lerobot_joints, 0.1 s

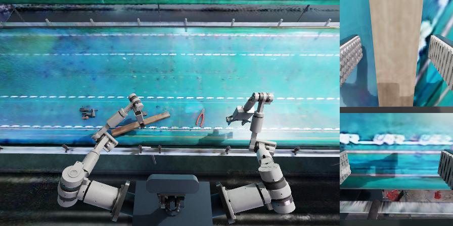R joints -60 80 120 -105 19 140 -2, 462 -406 89, 0 2 -100, 1 -100 -2, 81. L joints 28 91 -61 -72 -44 111 13, 495 226 23, 0 -1 -100, -93 -37 0, 65. Camera -82 0 1233, 48 2 -88, 2 -100 -1
{"right_j1.pos": -59.7, "right_j2.pos": 80.2, "right_j3.pos": 119.5, "right_j4.pos": -104.6, "right_j5.pos": 19.5, "right_j6.pos": 139.6, "right_j7.pos": -2.1, "right_grip.pos": 100, "left_j1.pos": 28.4, "left_j2.pos": 91.2, "left_j3.pos": -61.2, "left_j4.pos": -71.8, "left_j5.pos": -44.3, "left_j6.pos": 110.8, "left_j7.pos": 13.1, "left_grip.pos": 81}

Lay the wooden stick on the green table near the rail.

{"right_j1.pos": -59.7, "right_j2.pos": 80.2, "right_j3.pos": 119.5, "right_j4.pos": -104.6, "right_j5.pos": 19.5, "right_j6.pos": 139.6, "right_j7.pos": -2.1, "right_grip.pos": 100, "left_j1.pos": 28.6, "left_j2.pos": 91.3, "left_j3.pos": -61.0, "left_j4.pos": -71.5, "left_j5.pos": -44.1, "left_j6.pos": 110.2, "left_j7.pos": 13.3, "left_grip.pos": 75}
